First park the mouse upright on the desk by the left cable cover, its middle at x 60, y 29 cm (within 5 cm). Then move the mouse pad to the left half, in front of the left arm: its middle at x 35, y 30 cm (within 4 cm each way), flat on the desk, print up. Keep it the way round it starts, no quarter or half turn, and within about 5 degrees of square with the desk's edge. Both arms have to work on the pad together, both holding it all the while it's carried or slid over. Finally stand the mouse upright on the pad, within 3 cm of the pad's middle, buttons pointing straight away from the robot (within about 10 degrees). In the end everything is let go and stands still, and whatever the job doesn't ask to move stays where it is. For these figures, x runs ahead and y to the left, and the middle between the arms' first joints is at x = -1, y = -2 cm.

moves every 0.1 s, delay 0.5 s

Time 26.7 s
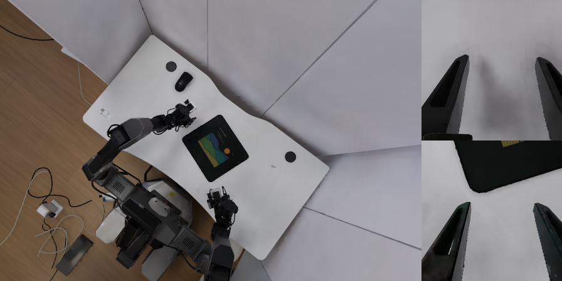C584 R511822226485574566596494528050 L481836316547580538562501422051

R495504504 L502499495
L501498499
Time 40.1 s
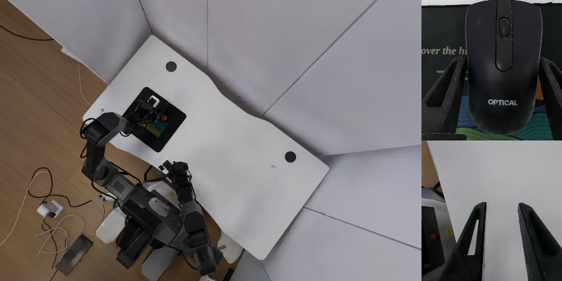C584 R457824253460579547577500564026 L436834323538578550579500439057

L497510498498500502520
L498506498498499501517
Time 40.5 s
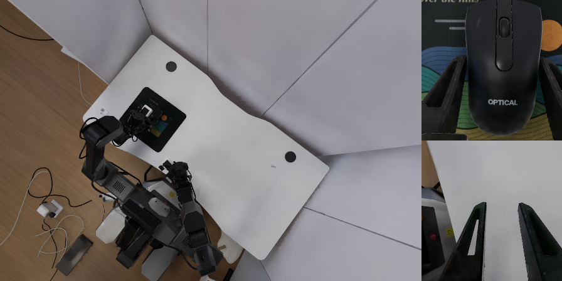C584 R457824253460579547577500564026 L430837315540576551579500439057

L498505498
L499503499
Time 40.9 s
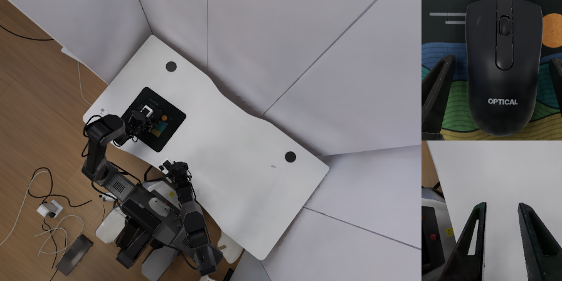C584 R457824253460579547577500564026 L429840315539577551580500439075

hold
hold
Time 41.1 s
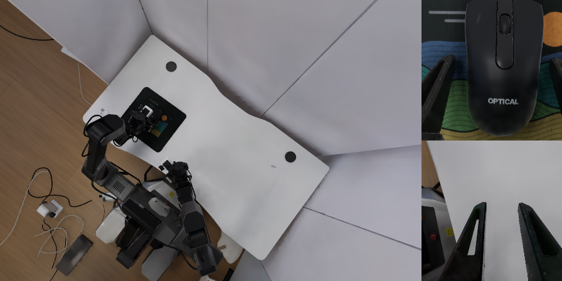C584 R457824253460579547577500564026 L429840315539577550580500439075

L498488498
L497477496
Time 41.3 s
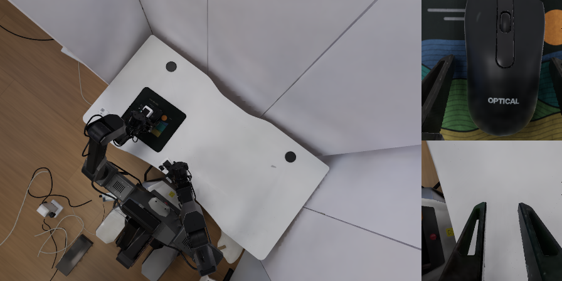C584 R457824253460579547577500564026 L429841315539577550580500439075

L495459493
L493449490503501498500
L494453491504501497500
L496461493504500497500
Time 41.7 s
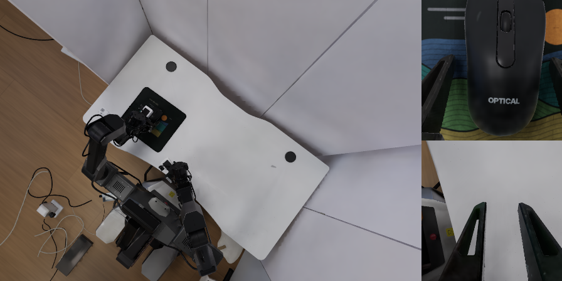C584 R457824253460579547577500564026 L429841314538578549580500440075

L498476496503500498500
L501488499
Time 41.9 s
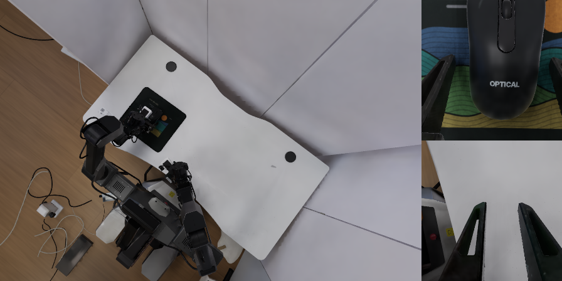C584 R457824253460579547577500564026 L427838312536580548580500440075

L502494502
L501497501
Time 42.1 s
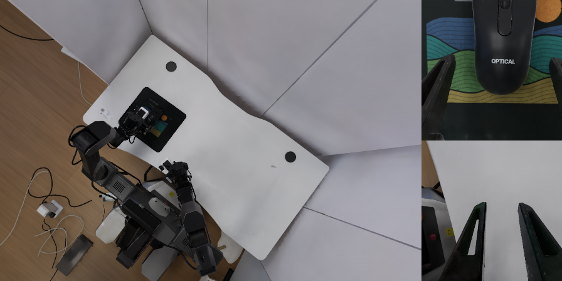C584 R457824253460579547577500564026 L425830310536580548580500440075

L501497501
L501497501
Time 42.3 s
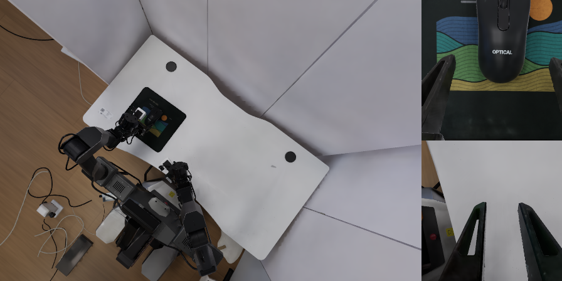C584 R457824253460579547577500564026 L424825308537579549580500440075

L501498501
hold
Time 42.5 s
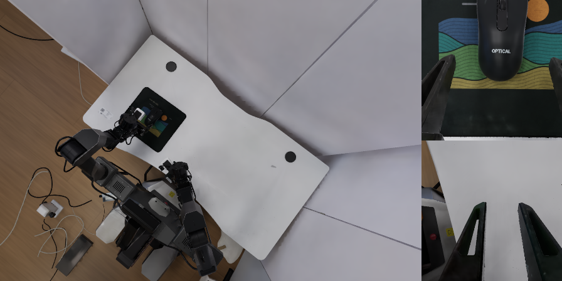C584 R457824253460579547577500564026 L424824308537579549580500440075

hold
hold
hold
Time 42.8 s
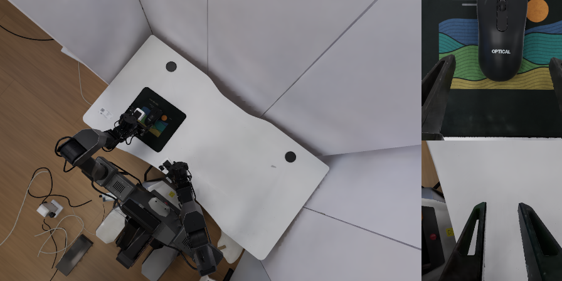C584 R457824253460579547577500564026 L424823308537579549580500440075

hold
hold
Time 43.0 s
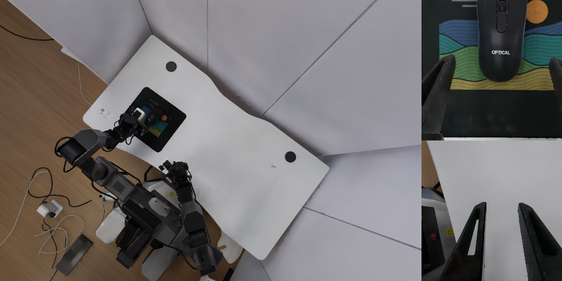C584 R457824253460579547577500564026 L424823308537578550580500440075

hold
hold
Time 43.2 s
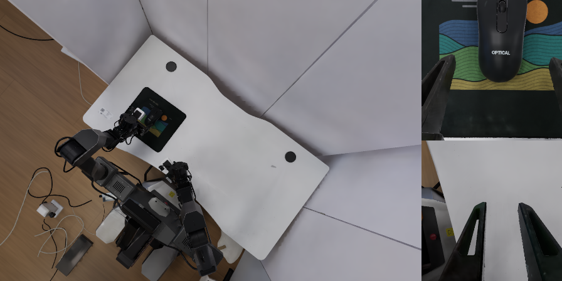C584 R457824253460579547577500564026 L424823308537578550580500440075

hold
hold
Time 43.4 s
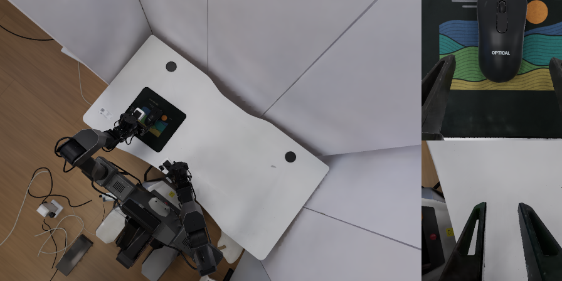C584 R457824253460579547577500564026 L424823308537578550580500440075

hold
hold
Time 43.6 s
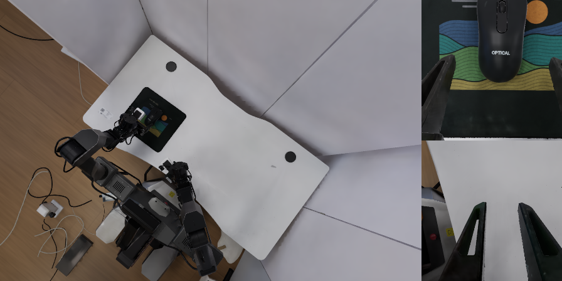C584 R457824253460579547577500564026 L424823308537578550580500440075

hold
hold
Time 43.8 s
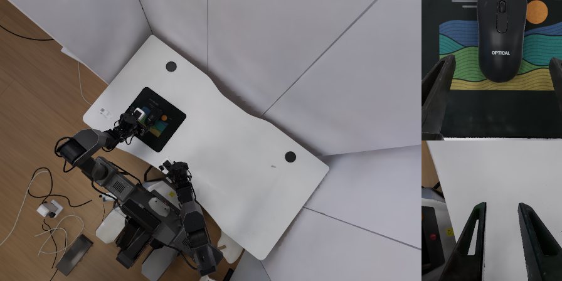C584 R457824253460579547577500564026 L424823308537578550580500440075

done
